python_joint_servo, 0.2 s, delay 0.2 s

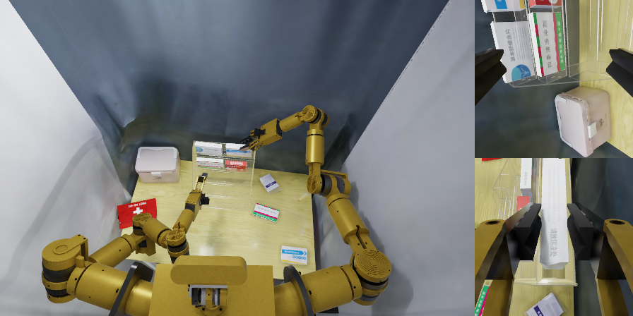R joints -22 83 110 -41 24 100 -80, 627 -88 359, 10 65 -75, 99 -9 5, 25. L joints 38 103 -12 -111 6 128 15, 435 84 336, 80 -14 -58, -57 14 -81, 90. Camera -111 -49 1466, 52 -1 -86, 1 -100 2
right.servo_j([-0.385, 1.448, 1.918, -0.713, 0.415, 1.751, -1.395])
right.gripper.move(0.025)
left.servo_j([0.656, 1.797, -0.207, -1.936, 0.110, 2.237, 0.260])
left.gripper.move(0.090)

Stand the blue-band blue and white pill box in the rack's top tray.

right.servo_j([-0.390, 1.448, 1.918, -0.717, 0.417, 1.751, -1.395])
right.gripper.move(0.037)
left.gripper.move(0.091)
